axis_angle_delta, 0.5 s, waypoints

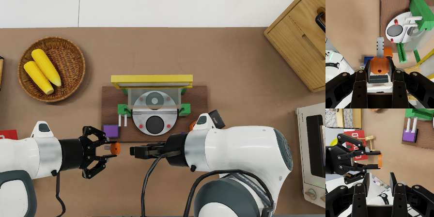R 447 81 302, -4 79 -62, 4 -62 -79, 37. L 448 167 246, 4 -60 -80, 100 0 4, 36. Camera 484 11 870, 13 1 -99, -1 -100 -1

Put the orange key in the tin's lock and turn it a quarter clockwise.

right position: -0.3 1.4 -0.4; rotation: 0.89 0.45 -0.01 0.9; gripper: 3.8
left position: -0.9 1.0 0.1; rotation: -0.16 0.70 0.70 3.7; gripper: 0.0
